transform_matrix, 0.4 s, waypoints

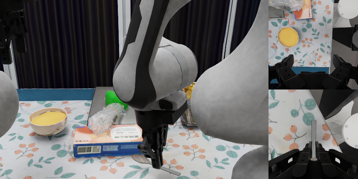R 262 -97 47, -9 -15 -98, -88 47 1, 8. L 328 251 303, -2 0 -100, -100 1 2, 85. Camera -375 -49 534, 91 1 -41, 2 -100 0
right matrix: -0.464 -0.881 -0.091 0.262 -0.869 0.473 -0.147 -0.097 0.173 0.011 -0.985 0.047; gripper: 0.008
left matrix: -0.010 -1.000 -0.017 0.328 -1.000 0.010 0.001 0.251 -0.001 0.017 -1.000 0.303; gripper: 0.085

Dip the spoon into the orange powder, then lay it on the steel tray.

right matrix: -0.636 -0.647 -0.420 0.281 -0.672 0.732 -0.110 -0.028 0.379 0.212 -0.901 0.170; gripper: 0.000
